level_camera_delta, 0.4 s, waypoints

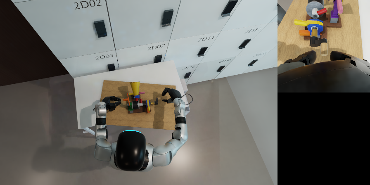R 182 1077 383, -71 71 -1, -8 -6 99, 25, tips -27 68 135, -27 100 127, -55 42 57. L -111 1071 352, 98 -1 20, -14 66 74, 24, tips 26 65 128, 31 99 127, 56 43 50. Camera 1181, 1 93 36, 100 -1 0

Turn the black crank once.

R499500500500500500506t500501500i500500500m500500500 L511497507500501499506t500500500i500500500
